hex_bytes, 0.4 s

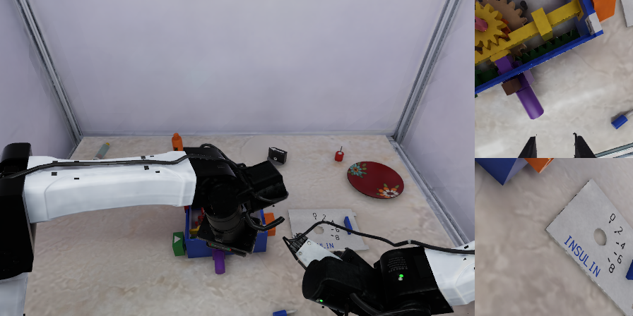R 173 567 336, -12 67 73, 65 -50 57, 24. L -10 533 365, 9 96 25, 95 0 -31, 28. Camera 665, 0 64 77, 100 0 0

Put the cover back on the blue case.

739A148C5857612AD0BF672E98583F6FF835B53B29
